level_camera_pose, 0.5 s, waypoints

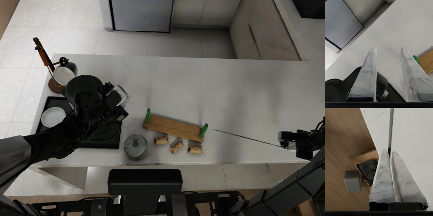R 589 759 259, 5 99 12, 24 -13 96, 3. L -70 565 358, 51 31 80, 71 37 -60, 28. Camera 871, 8 87 48, 100 -9 0
R647690315505599512524487596003 L483641340551531580571537440028

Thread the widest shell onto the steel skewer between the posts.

R647690315505599512524487596000 L495648336565528571555547431028
